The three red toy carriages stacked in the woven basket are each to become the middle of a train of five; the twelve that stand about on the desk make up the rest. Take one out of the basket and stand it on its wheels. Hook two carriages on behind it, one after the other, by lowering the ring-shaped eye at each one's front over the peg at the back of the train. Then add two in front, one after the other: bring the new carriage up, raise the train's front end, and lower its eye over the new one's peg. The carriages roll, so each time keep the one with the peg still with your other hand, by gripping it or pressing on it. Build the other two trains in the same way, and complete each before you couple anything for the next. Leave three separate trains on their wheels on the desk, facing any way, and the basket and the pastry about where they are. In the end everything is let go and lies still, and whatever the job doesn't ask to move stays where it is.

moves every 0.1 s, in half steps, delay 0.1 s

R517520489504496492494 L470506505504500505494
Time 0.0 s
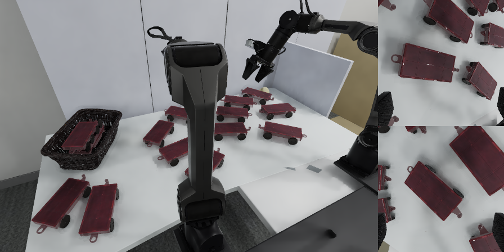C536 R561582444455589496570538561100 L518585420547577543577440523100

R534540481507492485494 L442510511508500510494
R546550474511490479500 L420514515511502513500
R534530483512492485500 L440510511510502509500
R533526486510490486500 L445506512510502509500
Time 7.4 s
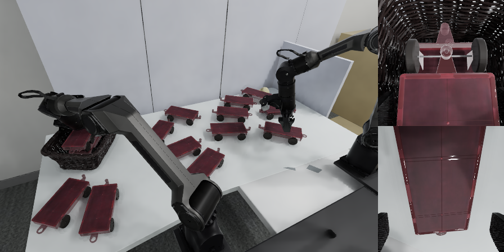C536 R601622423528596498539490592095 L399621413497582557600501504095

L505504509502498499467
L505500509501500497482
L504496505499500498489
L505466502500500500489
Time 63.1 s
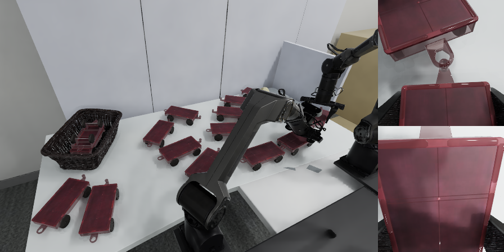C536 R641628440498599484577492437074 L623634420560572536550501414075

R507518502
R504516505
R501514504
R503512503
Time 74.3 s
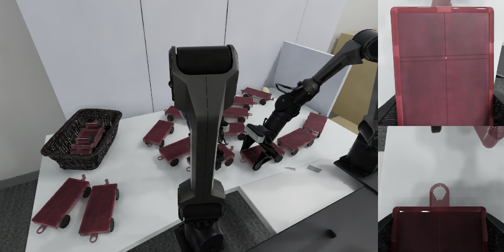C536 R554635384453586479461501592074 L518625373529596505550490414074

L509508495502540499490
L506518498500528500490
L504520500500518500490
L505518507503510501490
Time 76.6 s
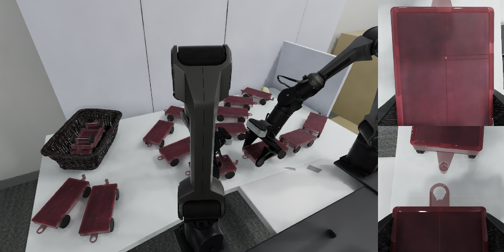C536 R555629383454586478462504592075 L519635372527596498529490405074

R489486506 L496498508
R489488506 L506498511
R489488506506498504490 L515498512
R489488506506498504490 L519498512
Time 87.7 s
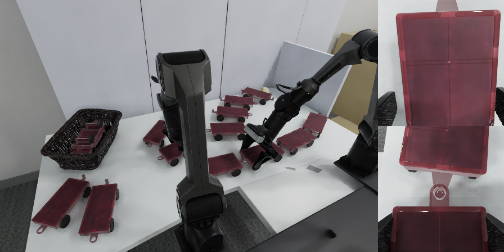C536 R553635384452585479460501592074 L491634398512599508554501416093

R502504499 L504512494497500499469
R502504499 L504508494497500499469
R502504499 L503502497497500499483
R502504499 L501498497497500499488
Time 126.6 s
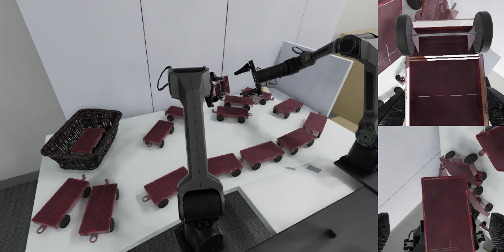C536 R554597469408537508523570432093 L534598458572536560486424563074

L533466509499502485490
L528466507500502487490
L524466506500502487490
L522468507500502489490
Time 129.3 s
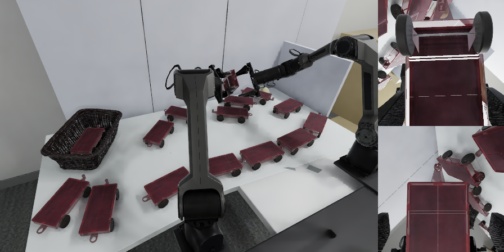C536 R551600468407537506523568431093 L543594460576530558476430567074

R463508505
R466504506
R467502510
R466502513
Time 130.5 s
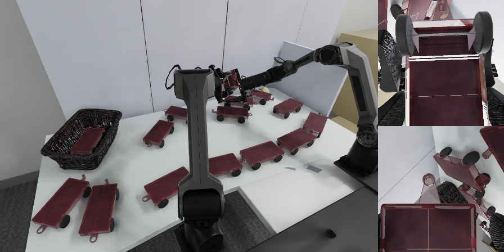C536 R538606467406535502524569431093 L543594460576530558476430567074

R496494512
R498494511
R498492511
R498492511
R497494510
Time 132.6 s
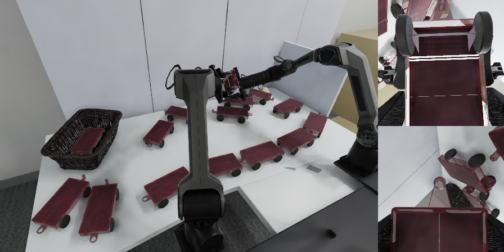C536 R538605469406534504522569431074 L544594460576530558476430567074

L497500499501500502521
L497500497501500502521
L482496485498500501513
R497496503 L467498474
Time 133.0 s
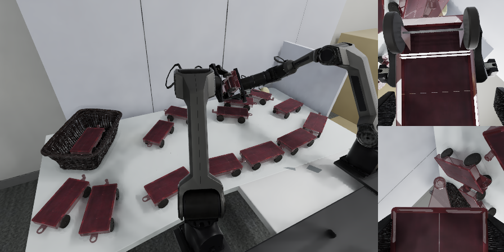C536 R538606468406535503524569432074 L544592460576529558477429566093

R498494505 L456498467
R498496505 L458504468
R498496505 L464506473
R497498503 L478508480
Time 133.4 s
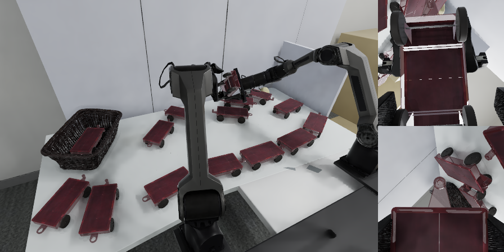C536 R538605468406535503524569431074 L537589456576528559476429566094

R500498504 L484514480
R500498504 L486518480494502502500
R500498504 L488520479494502502500
R499498503 L486518480494502502500
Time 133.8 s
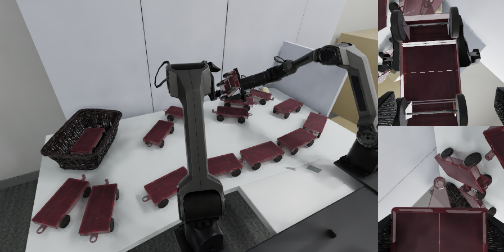C536 R538605468406535503524569432074 L534587454576528559476428565094

R499498503 L485518482494500502500
R499498503 L487518481494500500500
L489520483492502501500
L495520487492502501500
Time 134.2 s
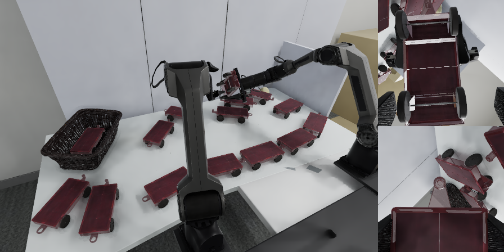C536 R538605469406535504523569432074 L532587452576528559476428565094

L498522490494502500500
L499520492494500500500
L499522492494500500500
L499522492494500500500
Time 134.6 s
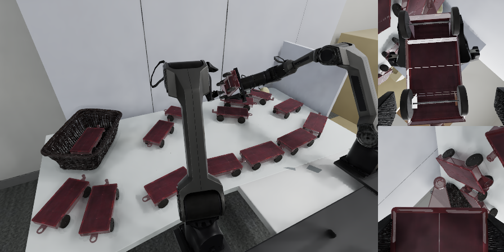C536 R538605469406535504523569432074 L532587452576528559476428565094

L500518494494500500500
L499512498
L499508498
L500506500
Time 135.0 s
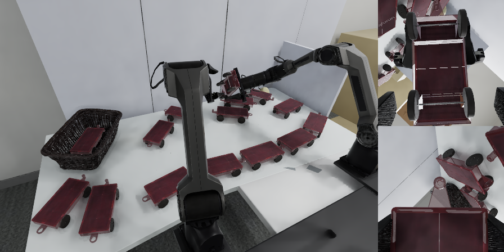C536 R538605469406535504523569432074 L532588451576529558477429566094

L500504500
hold
hold
hold
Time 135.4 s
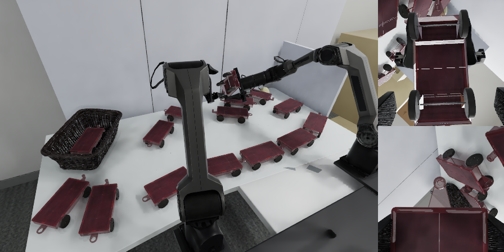C536 R538605469406535504523569432074 L532588451576530558476429567094

L490510495504508511500
L481518488509514524500
R498504488509492495490 L472522483513520536500
R497508474517486489490 L467522480515524539500
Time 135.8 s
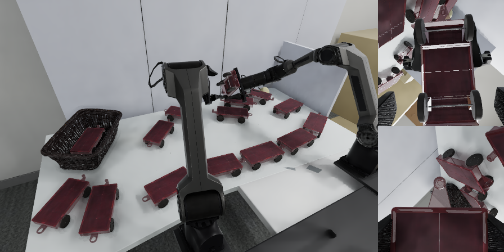C536 R538605469406535504523569432074 L530591449576535555484427567094

R494512460529476485490 L465518481517528541500
R492514450534470483490 L465518479517528541500
R492510445536466482490 L465522479515528541500
R494510444536466482490 L463522480515528541500
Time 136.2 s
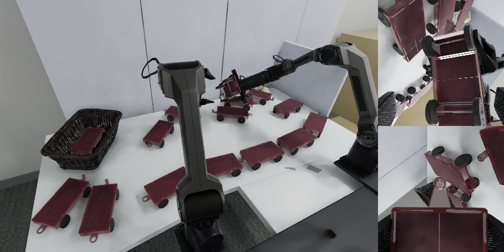C536 R537607464409541498535576445074 L524595446574547547510422562094

R497508446537466484490 L461522480515530541500
R498508448539466485490 L459522481515530541500
R498510449538466486490 L457522482515528541500
R500512449538464486490 L455522482515528541500
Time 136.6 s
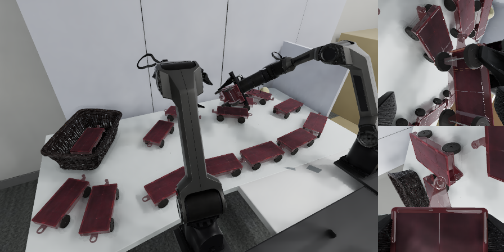C536 R536608456413549490550581469074 L517599442569561540537423553094

R502514448536464487490 L453522483515528541500
R503514450536464487490 L453518481515528541500
R503514450536464487490 L451516482513528542500
R503514452536464489490 L450514485513528542500
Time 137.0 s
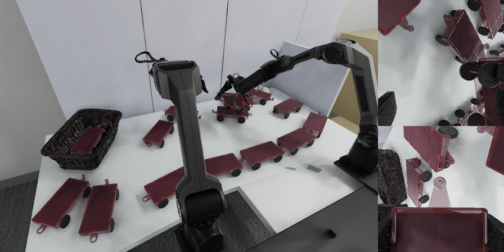C536 R535610449419557484558581495074 L510604438560573533560432541094

R506514453536462489490 L448510485513530542500
R506514453536462489490 L446510486513530542500
R507514455535462491490 L443510485513532540500
R507514455535462491490 L444508487511532541500
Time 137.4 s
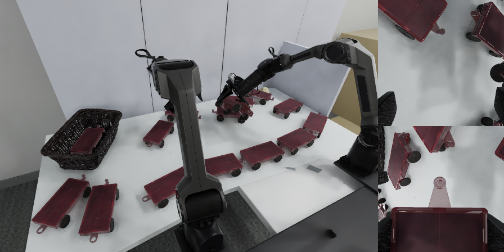C536 R535611442426564479560577523074 L502609434548583527580446527094

R507514457535462491490 L442508487509532541500
R507514457535462491490 L440508488506532540500
R508514459536460493490 L440508488505534541500
R508514459534460494490 L438510489504534539500
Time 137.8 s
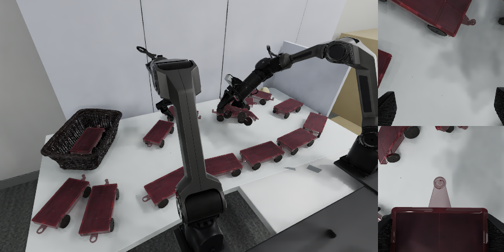C536 R536613435433570476555568549074 L493612431534592522593464510094

R509514460534460494490 L438514487499534539500
R508512463534460494490 L438514487499534537500
R508512463535460496490 L436518488495534538500
R510512462533460496490 L436520488492534537500
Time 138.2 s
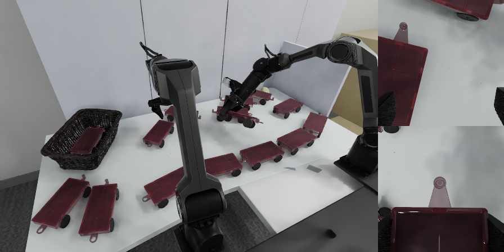C536 R536614428440576475542557570074 L483615428518597516598484492094

R510514464533460496490 L440520488492530535500
R508514465533460496490 L445516490492528531500
R509512467533458496490 L453514494493524526500
R509512467533458496490 L457512494491522522500
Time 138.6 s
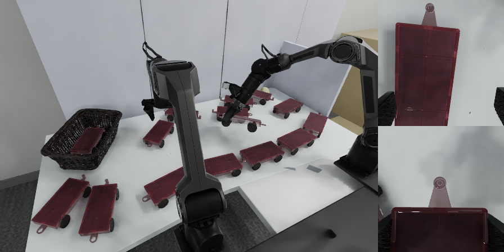C536 R536616422447581474525544586074 L473618424502600508597500476094

R509512467532458499490 L465508498494518519500
R509512467532458499490 L472506500495516517500
R508512469532458499490 L482502503498510511500
R509512471532458499490 L491500505500506506500
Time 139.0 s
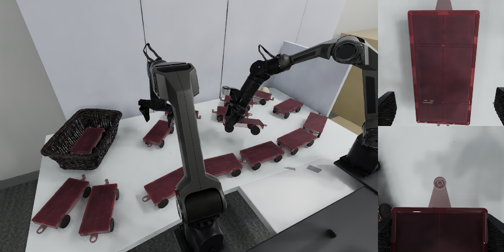C536 R537617417453585476504530595074 L468620423493600504594508467094

R507520472532456499490 L496498506
R507528472532456499490 L498498507
R507542472530456500490 L498498507
R507552474530458500490 L498498507
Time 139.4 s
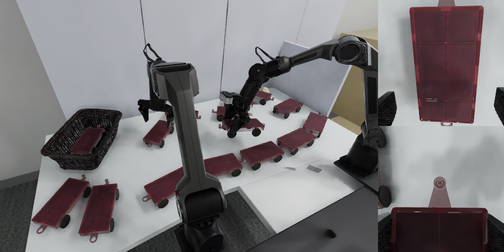C536 R537620412458588478480515597074 L467620423492600503594509466094

R506542483521472499490 L500498506
R507546489515482499490 L500498504
R507546495510488498490 L500498504
R506544498508490499490
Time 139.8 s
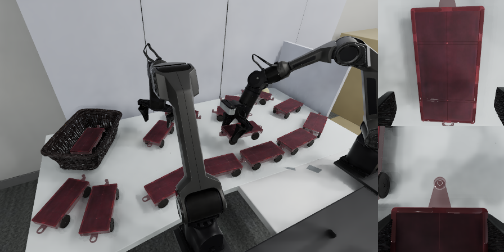C536 R538625409460590481465505594074 L467620423492600504594509466094

R505540496506494498490
R505534496
R503532497
R505528496
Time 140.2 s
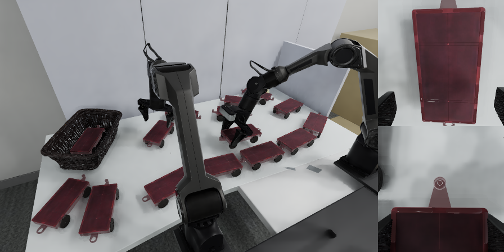C536 R538630409461590482463503593074 L467620423491600504593509466094

R505528496
R505528496
R505528496
R505522496
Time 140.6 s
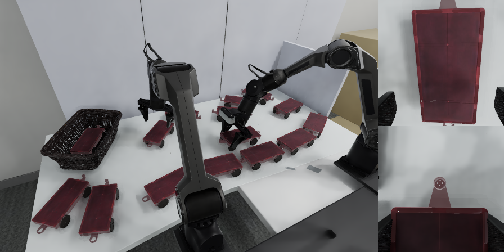C536 R538633409461590482463502593074 L467620423491600504593509466094

R507516495
R508512497
R508512497
R506512498
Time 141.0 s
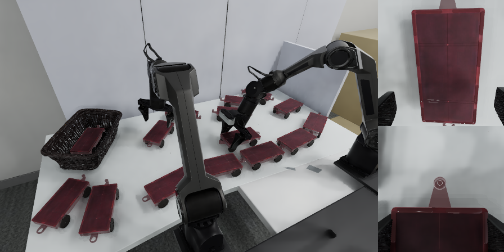C536 R538634409461590482463502593074 L467620423491600504593509466094

R506510498
R505508496
R503506497
R506506498
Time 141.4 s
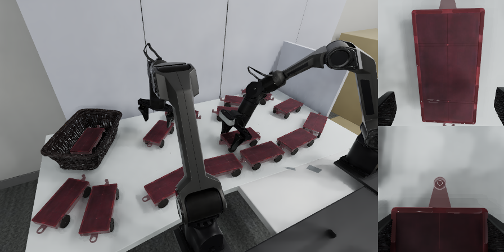C536 R538635408461590482463502593074 L467620423491600504593509466094

R506506498
R504506499
R504504499
R503502497
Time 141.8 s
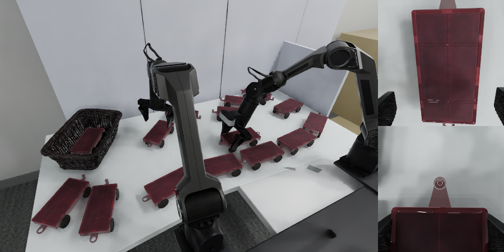C536 R538635408461590483462502593074 L467620423491600504593509466094

R503502497
R501502497
hold
hold
hold
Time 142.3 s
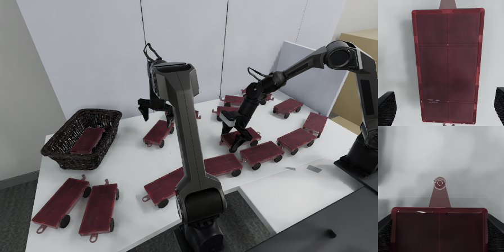C536 R538635408461591482462502592074 L467620423491600504593509466094

L501520502
L502538506
L504548505
L504554500498502501500
L501554497
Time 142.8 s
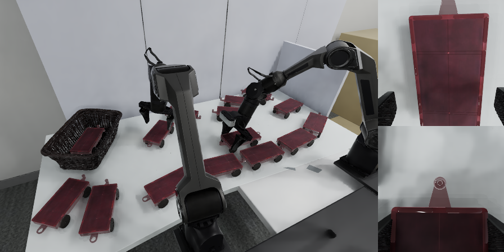C536 R538635408461591482462502592074 L467625425491600505593510465094

L499552498
L497550497
L497546497
L496532495
